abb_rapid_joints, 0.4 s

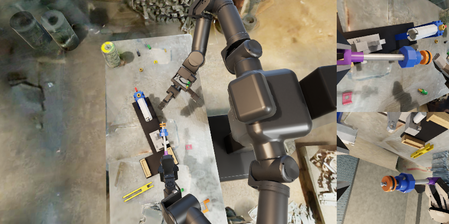R joints 65 -98 -18 -144 37 28 -15, 355 -142 232, 71 65 -26, 9 28 96, 39. L joints 61 116 41 -122 60 12 -31, 360 115 208, 0 -70 -72, -100 0 0, 22. Camera 364 209 1220, -4 -31 -95, -99 12 0
T_ROB_R: MoveAbsJ [65.1,-98.0,-17.8,-144.4,36.8,28.2,-15.4], vmax, fine, tool0;
T_ROB_R: g_MoveTo 39.1;
T_ROB_L: MoveAbsJ [61.3,116.3,41.4,-122.2,59.6,11.5,-30.7], vmax, fine, tool0;
T_ROB_L: g_MoveTo 22.0;

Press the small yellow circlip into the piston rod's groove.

T_ROB_R: MoveAbsJ [62.1,-67.8,-33.8,-135.7,35.3,-4.6,11.8], vmax, fine, tool0;
T_ROB_R: g_MoveTo 39.3;
T_ROB_L: g_MoveTo 0.0;
